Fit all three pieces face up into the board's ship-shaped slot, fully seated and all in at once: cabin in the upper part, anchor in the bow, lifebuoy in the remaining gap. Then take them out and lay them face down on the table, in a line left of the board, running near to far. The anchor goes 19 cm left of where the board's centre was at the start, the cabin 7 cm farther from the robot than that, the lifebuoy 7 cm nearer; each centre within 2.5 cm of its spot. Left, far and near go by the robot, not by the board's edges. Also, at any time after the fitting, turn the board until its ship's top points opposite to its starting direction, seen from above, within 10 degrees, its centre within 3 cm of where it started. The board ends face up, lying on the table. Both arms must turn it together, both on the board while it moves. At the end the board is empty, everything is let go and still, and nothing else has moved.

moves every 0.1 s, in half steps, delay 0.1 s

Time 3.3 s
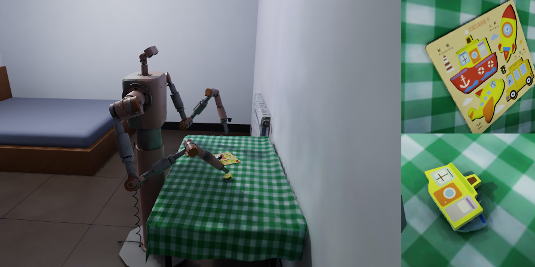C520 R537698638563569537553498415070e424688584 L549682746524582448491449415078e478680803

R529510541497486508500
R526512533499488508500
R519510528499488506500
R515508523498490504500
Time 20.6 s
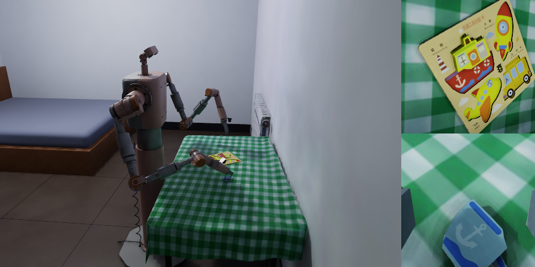C520 R543707644564559548561498421060e425684570 L549682746524582448490449415078e478680803

R498510498
R498512498
R498514498
R498508498
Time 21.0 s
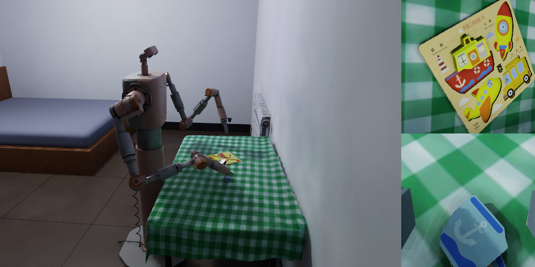C520 R544708644564559549562498422060e426683568 L549682746524582448490449415078e478680803

hold
hold
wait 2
R500506498500498500500
R500510498
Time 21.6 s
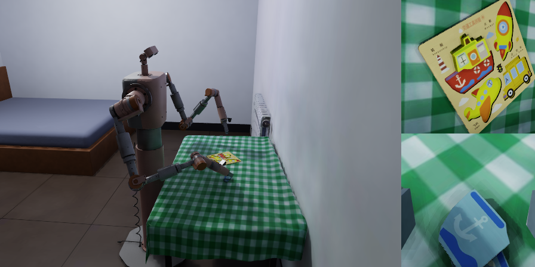C520 R543709644563559549563498422060e425683568 L549682746524582448490449415078e478680803

R500512496
R500510498
R500514498
R500512498
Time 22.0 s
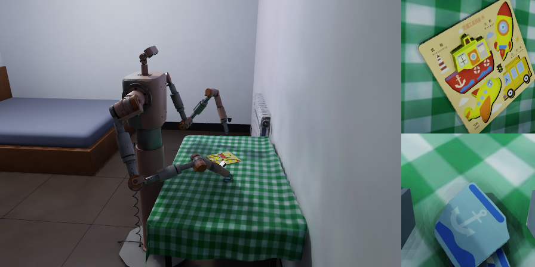C520 R543711643563559549563498422060e425683568 L549682746524582448490449415078e478680803

R498506498
hold
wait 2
R502500500500498500495
R500498500500498500495
